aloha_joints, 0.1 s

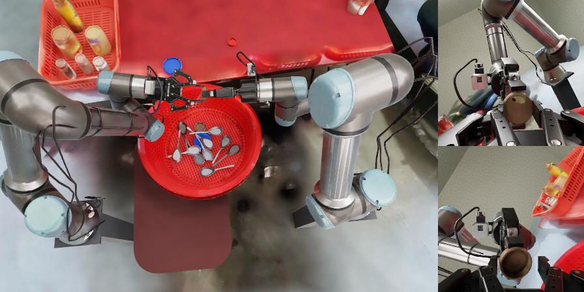R joints 106 -62 129 -231 -21 -134, 348 1 247, 7 99 -11, 48 -13 -87, 60. L joints 43 -59 120 -230 -142 -141, 350 18 250, -15 -98 -12, -85 19 -50, 44. Camera -151 -7 1116, 34 -2 -94, -9 -100 -1
[0.753, -1.025, 2.097, -4.020, -2.471, -2.460, 0.50, 1.855, -1.077, 2.248, -4.032, -0.373, -2.344, 0.69]

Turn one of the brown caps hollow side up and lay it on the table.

[0.753, -1.025, 2.097, -4.019, -2.471, -2.460, 0.04, 1.856, -1.078, 2.246, -4.030, -0.375, -2.345, 0.65]
